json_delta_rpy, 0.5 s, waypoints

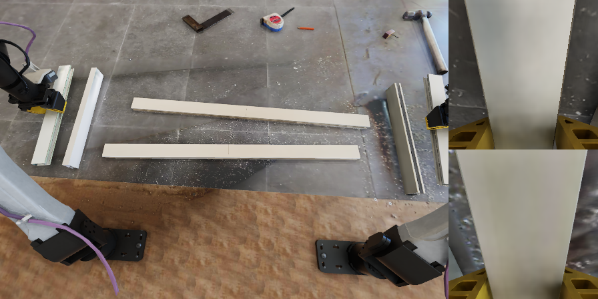R 347 -588 43, -1 1 -100, -17 -99 -1, 40. L 369 564 45, -1 -1 -100, 12 -99 1, 40. Camera 51 1 566, 37 4 -93, 5 -100 -3

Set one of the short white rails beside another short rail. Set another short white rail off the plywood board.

{"right": {"position": {"x": -10.3, "y": 5.5, "z": -20.0}, "rotation": {"roll": -0.4, "pitch": 0.0, "yaw": 0.0}, "grip": 0.21}, "left": {"position": {"x": -5.8, "y": -4.3, "z": -20.0}, "rotation": {"roll": 0.3, "pitch": 0.2, "yaw": 0.0}, "grip": 0.21}}
